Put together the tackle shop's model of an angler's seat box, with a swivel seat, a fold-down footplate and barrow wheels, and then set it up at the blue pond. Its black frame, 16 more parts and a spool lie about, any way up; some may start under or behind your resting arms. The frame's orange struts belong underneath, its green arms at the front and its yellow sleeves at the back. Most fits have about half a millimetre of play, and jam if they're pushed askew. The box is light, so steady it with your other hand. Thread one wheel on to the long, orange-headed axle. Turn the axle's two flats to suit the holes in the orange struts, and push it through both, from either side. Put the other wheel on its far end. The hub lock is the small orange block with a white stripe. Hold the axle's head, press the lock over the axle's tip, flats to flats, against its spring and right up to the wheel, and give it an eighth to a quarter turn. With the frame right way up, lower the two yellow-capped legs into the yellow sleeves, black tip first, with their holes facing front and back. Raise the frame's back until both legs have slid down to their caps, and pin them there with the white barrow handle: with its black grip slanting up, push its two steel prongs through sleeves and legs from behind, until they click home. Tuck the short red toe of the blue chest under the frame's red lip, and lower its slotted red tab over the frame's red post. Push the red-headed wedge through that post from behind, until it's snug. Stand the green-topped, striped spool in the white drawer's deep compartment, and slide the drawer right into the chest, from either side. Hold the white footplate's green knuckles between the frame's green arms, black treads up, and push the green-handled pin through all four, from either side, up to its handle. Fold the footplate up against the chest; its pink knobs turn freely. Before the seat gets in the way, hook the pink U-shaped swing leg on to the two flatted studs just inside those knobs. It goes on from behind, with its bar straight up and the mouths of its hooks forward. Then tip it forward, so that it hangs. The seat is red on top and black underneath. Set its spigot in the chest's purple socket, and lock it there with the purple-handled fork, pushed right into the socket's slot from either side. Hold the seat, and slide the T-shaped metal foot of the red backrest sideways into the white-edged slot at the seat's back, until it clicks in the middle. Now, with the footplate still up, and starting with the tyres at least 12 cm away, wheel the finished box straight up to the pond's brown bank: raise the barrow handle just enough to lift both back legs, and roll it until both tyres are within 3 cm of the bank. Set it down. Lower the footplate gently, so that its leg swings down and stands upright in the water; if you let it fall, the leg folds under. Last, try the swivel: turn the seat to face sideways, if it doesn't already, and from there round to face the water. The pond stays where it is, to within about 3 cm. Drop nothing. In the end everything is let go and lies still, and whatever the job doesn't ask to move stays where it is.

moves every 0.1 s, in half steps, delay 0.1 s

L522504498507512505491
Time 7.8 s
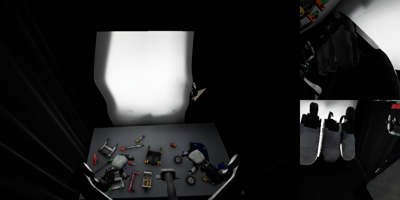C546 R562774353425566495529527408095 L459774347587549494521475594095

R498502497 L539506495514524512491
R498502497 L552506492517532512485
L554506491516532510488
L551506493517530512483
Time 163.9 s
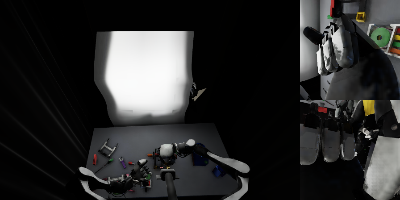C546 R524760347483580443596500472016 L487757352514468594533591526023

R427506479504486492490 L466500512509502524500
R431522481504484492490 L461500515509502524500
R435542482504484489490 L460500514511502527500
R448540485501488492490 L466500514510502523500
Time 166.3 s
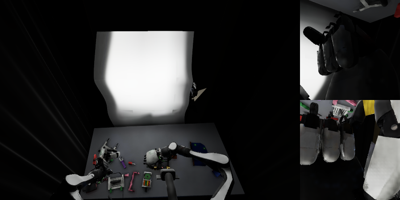C546 R505772344502583444599490487016 L433759370568504573432539561023

L442518523497496535500
L446526522494496535500
L453538522490494533500
L459546519488494533500
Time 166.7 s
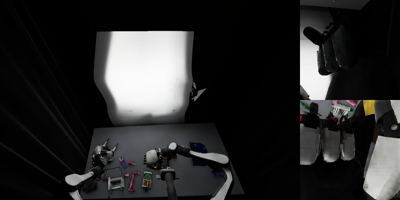C546 R505772344502583444599490487016 L422762373564522574423523560023

L468554518485494530500
L474562515484494528500
L480564513481494528500
L484566512480494526500
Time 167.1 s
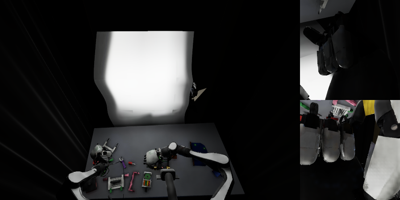C546 R505772344502583444599490487016 L414771376554544572418509556023

L495540509489494511500
L496538508489494511500
L493538508484496515500
L487536510487494516500
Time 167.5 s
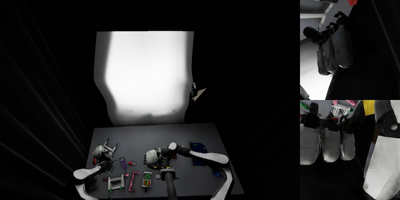C546 R505772344502583444599490487016 L410782377543561566415503552023

L501526507492496506500
L505524506495498504500
L505520509
L502520509497498502500
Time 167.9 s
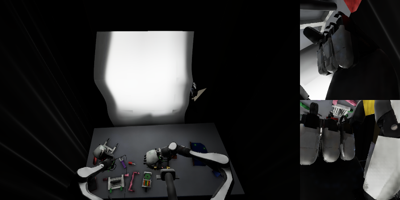C546 R505772344502583444599490487016 L409787379538567564414501550023

L503518508
L502516506497498502500
L502516506
L505516506497500502500
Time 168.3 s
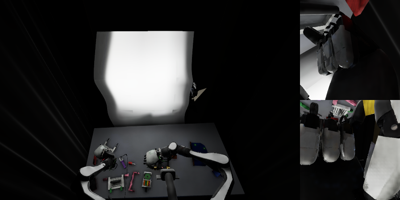C546 R505772344502583444599490487016 L409790380536569563413500550023

L504512505
L502508503
hold
hold
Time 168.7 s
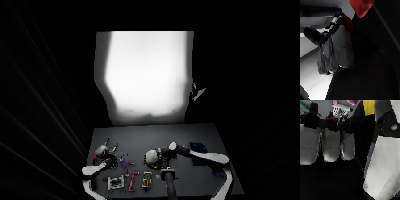C546 R505772344502583444599490487016 L410791380536570562413500550023

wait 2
R500506503
R499512506
R501514507
R501512507
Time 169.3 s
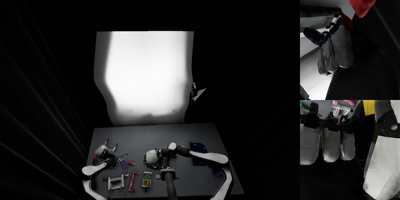C546 R505773344502583444599490488016 L410792381536570562413500550024

R499512506
R501512504
R501512504
R502512506
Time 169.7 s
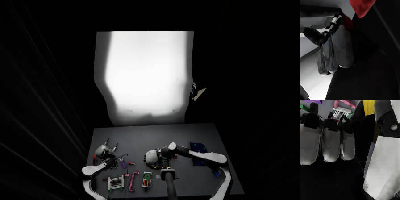C546 R504775345501583444599490488016 L410792381536570562413500550024

R501508504
R501504502
hold
hold
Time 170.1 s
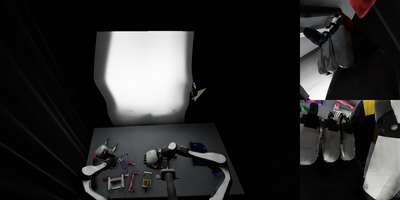C546 R505777346501583444599490488016 L410792381536570562413500550024

R501506502
R501508504
R502512506
R502512506
R501514504
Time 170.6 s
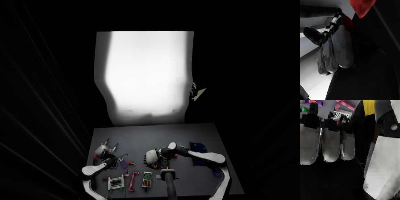C546 R505778346501583444599490488016 L410792381536570562413500550024

R501514504
R501510502
R501508502
R502506499
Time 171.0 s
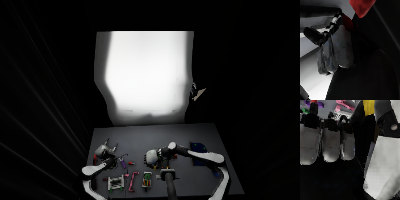C546 R505779347501583444599490488016 L410792381536570562413500550024

R502504499
R502504499
R502504499
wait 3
R500502500500500500519 L504510505
R500502500500500500519 L506518508
R502502499500500500515 L509522508
R498496501501500502509 L509522505
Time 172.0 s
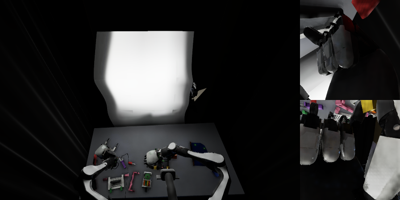C546 R505780347502583444599489488021 L410793382535570562413500550024

R498494504501500502506 L507518505
R498496504500500500505 L504516505
R498496501498500501505 L505514506
L505514506
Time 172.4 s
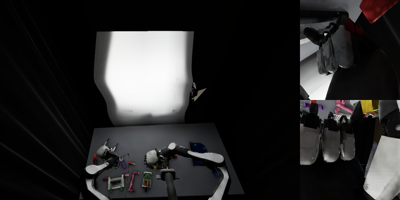C546 R505780347502583444599490488024 L411796383535570562413500549024

L504512505
L504508502
hold
hold
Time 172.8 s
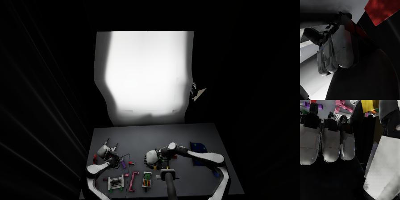C546 R505780347502583444599490488024 L412798383535570562413500549024

hold
L500502500500500500493
L500504500500500500493
L500504500500500500476
